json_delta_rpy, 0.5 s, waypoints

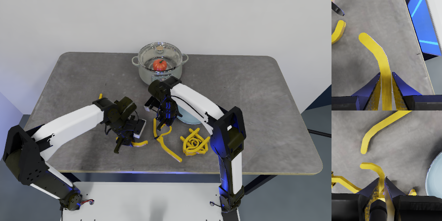R 292 -67 112, -2 -1 -100, 86 -50 -1, 6. L 206 84 102, -9 -25 -97, -95 31 1, 12. Camera -151 -42 852, 57 -1 -82, 0 -100 2

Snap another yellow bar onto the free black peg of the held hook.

{"right": {"position": {"x": 1.0, "y": 4.0, "z": -2.0}, "rotation": {"roll": -0.1, "pitch": 0.0, "yaw": -0.7}, "grip": 0.00}, "left": {"position": {"x": 3.9, "y": -14.3, "z": 4.4}, "rotation": {"roll": -2.1, "pitch": 0.4, "yaw": 2.7}, "grip": 0.00}}
